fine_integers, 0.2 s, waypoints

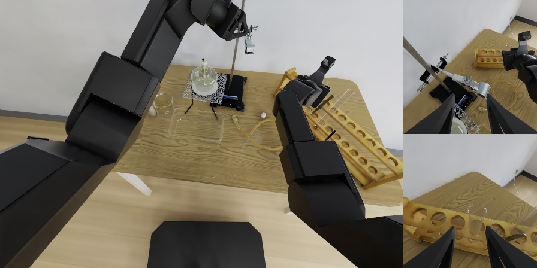R 666 -367 174, 54 -71 -45, -77 -64 9, 39. L 701 -71 365, 40 -72 -58, -88 -48 0, 41. Base. Camera 217 27 631, 51 0 -86, 1 -100 0
66644,-36664,17434,21178,-9218,12353,3935,70092,-7147,36453,20984,-12382,10902,4132,0,0,0

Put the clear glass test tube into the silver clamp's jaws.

66997,-37189,17168,21184,-9224,12347,3946,70085,-7163,36454,20955,-12393,10918,4248,-16,1,-4
